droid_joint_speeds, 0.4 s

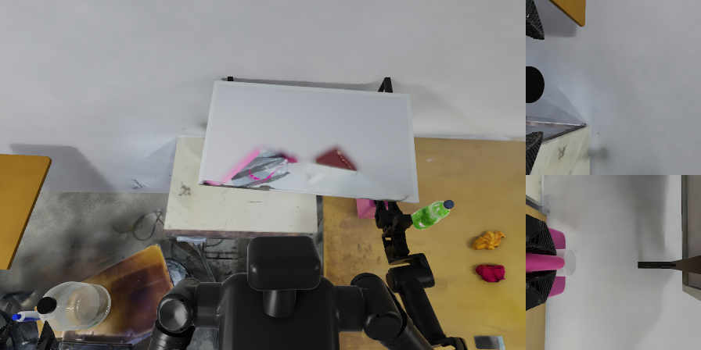R joints 46 -39 -17 -124 -41 -7 -9, 424 -394 222, 99 1 -14, 1 -100 0, 16. L joints 66 17 85 -75 58 -4 -84, -32 697 337, 97 2 -25, 2 -100 -1, 94. Camera -2 25 1338, 38 2 -92, 2 -100 -1

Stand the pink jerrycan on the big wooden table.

[-0.03, 0.01, 0.05, 0.06, 0.03, -0.04, 0.01, 1.00, 0.00, 0.00, 0.00, 0.00, 0.00, 0.00, 0.00, 0.00]
